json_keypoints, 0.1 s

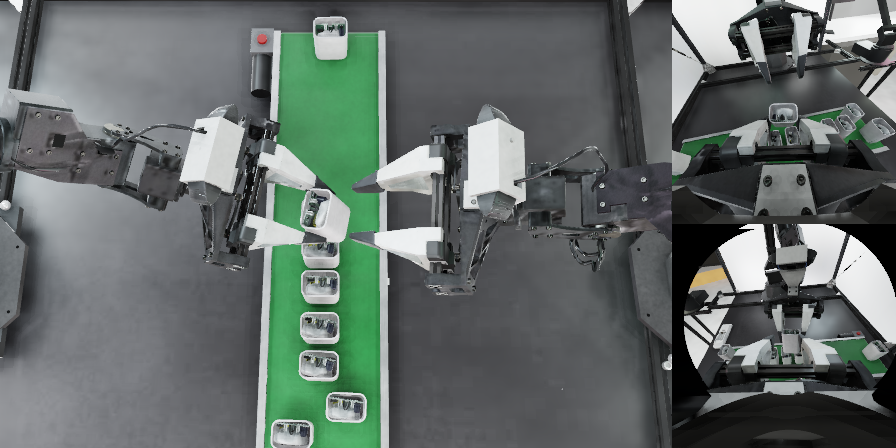R 31 -40 213, 6 95 -31, 100 -7 -2, 42. L 45 5 155, -15 -90 -41, -98 19 -5, 42. Camera -155 -24 817, 28 2 -96, 0 -100 -2
{"right": {"points": [23.6, -153.3, 250.8, -0.1, -37.3, 213.8, 62.2, -41.8, 212.6]}, "left": {"points": [63.4, 113.5, 203.7, 14.6, 11.2, 153.4, 75.6, -0.5, 156.4]}}

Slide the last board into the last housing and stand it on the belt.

{"right": {"points": [25.4, -167.5, 263.9, 2.2, -51.1, 227.6, 64.8, -56.1, 226.1]}, "left": {"points": [121.6, 108.2, 200.8, 65.3, 10.5, 158.5, 83.0, 1.4, 160.7]}}
